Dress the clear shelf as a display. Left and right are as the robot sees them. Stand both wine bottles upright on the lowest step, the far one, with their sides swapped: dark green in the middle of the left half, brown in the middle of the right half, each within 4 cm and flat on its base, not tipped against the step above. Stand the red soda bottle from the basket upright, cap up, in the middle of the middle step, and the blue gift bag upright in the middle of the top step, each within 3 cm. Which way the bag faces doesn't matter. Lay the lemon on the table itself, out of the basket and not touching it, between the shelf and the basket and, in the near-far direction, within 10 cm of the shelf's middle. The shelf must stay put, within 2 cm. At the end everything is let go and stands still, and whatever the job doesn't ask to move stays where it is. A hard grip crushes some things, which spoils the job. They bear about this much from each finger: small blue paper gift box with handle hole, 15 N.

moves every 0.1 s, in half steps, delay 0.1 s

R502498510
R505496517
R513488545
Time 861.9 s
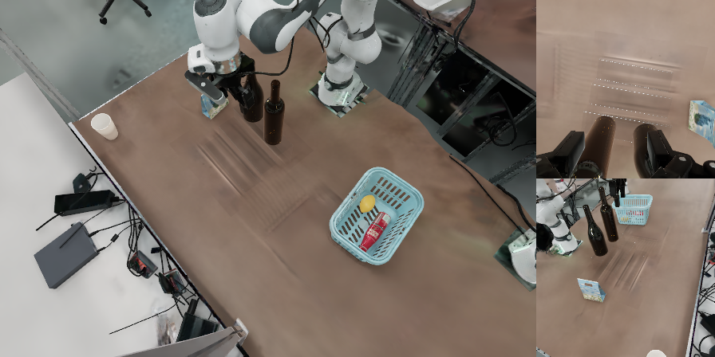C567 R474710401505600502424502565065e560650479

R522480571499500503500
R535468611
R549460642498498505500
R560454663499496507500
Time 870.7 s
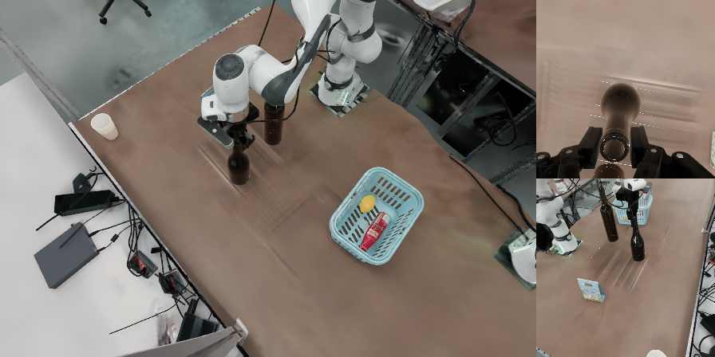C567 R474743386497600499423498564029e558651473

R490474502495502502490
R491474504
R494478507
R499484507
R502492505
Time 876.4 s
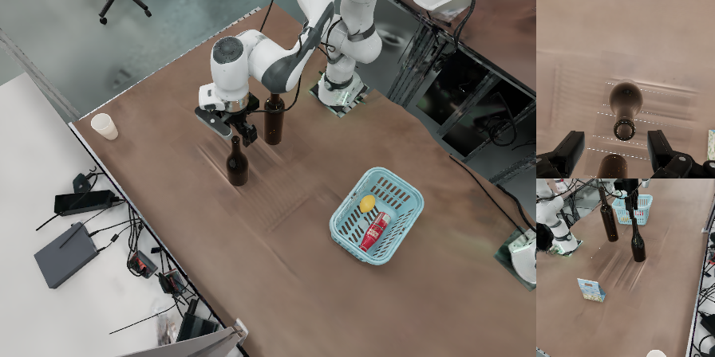C567 R476731384498600496423501563065e559651475

R640498441494504492500
R664506435493504490500
R673510436493504488500
R673518437491504489500
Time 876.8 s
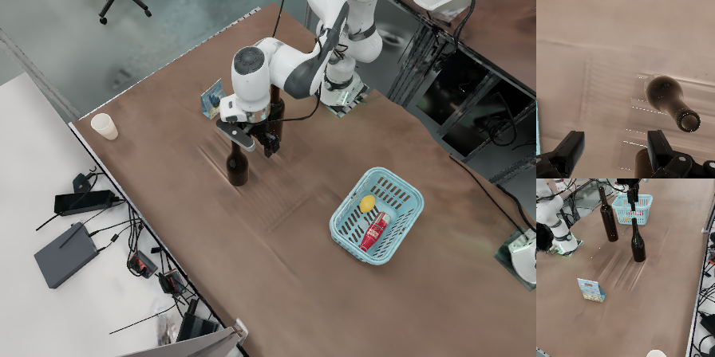C567 R495731373504600493422508562065e562650475

R665524439488506488500
R660536437488506488500
R656544436488506488500
R653552435488506488500
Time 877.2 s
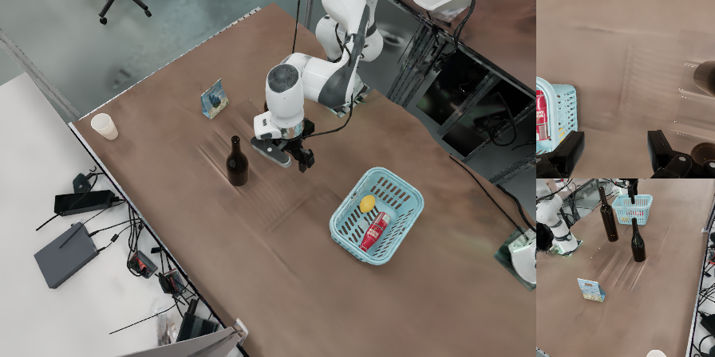C567 R519734363512599490422516561065e566649476

R653554435489506490500
R653556435490506491500
R651560432492506492500
R652562429492506492500
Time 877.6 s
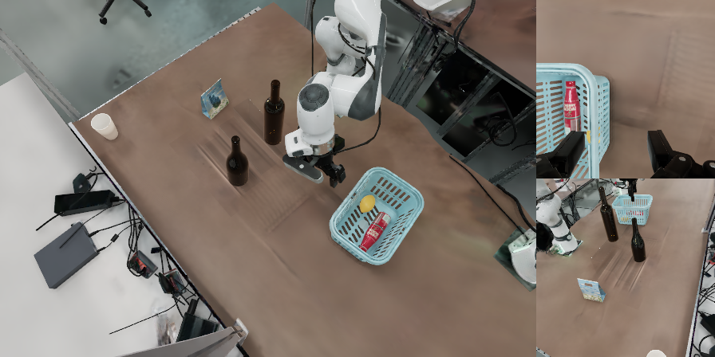C567 R547742351520597484424526559065e569650474

R650566424494506492500
R649570422495506493500
R648572420495506493500
R648572420495506493500
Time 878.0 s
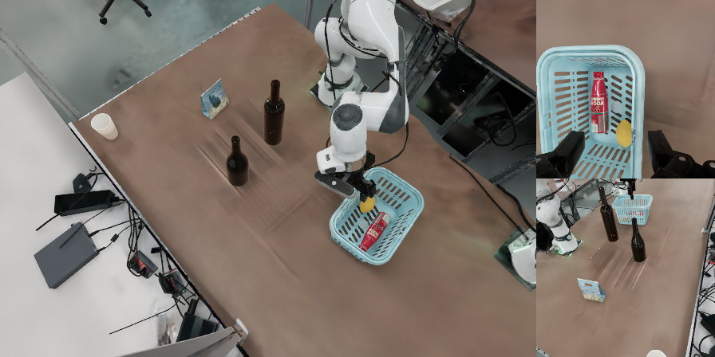C567 R571751342524595482425531558065e571651469

R650568419495506493500
R628566424495506493500
R609564430496506495500
R570580445497506497500
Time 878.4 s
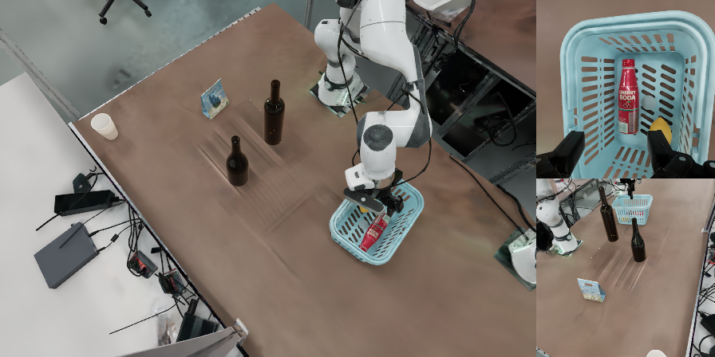C567 R593761333528594480426534558065e572654459

R543594457497506499500
R515614469
R504626479
R498628486
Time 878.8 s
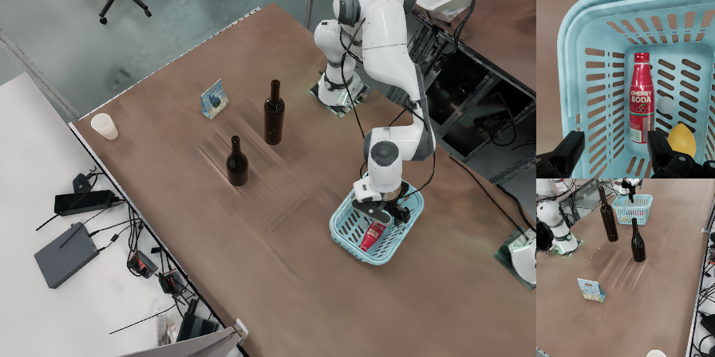C567 R601774329529593479427536559065e572659450

R499628492
R499600494
R502574495
R504540494
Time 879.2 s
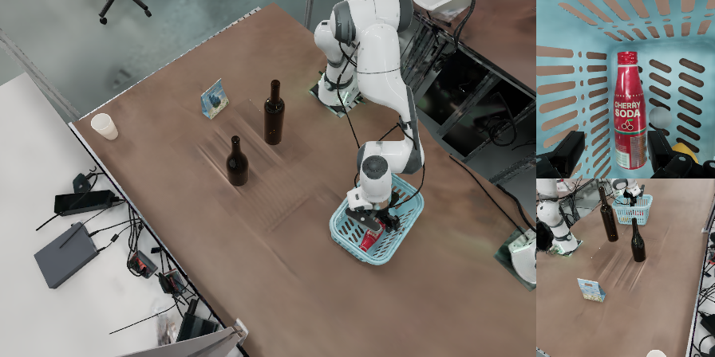C567 R600792328529593479428536560065e570665442

R504516494
R504502494
R504498494
R504498494
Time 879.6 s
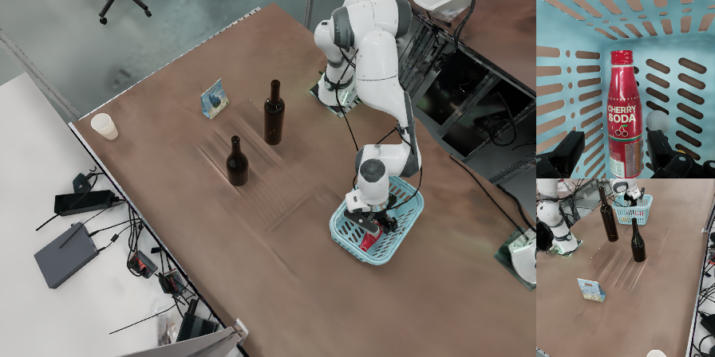C567 R600796328529593479428536560065e570666440

R504498494
R503500497
hold
hold
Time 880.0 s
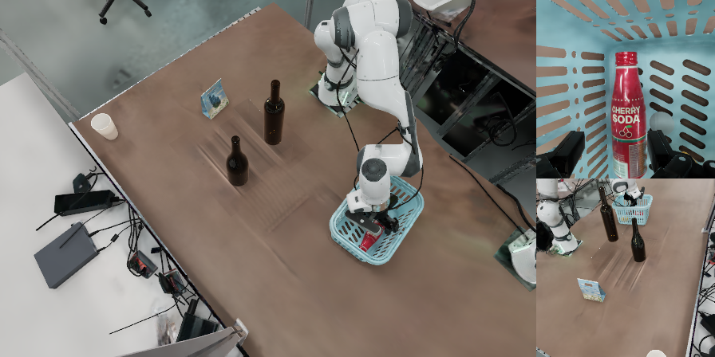C567 R601795327529593478428536559065e570666440

R495504502
R495504502
R495502502
R495502502
R495502502
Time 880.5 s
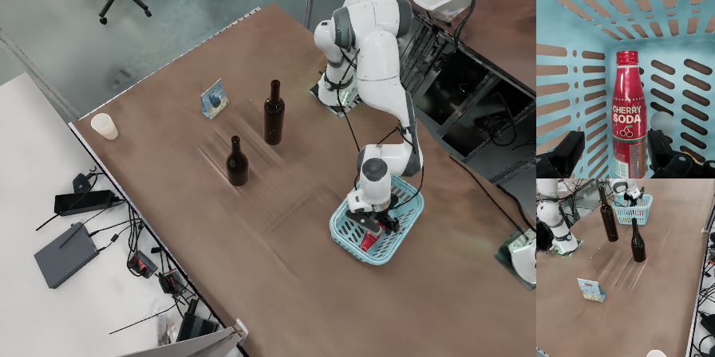C567 R601795327529593478428536559065e570666440

hold
hold
hold
hold
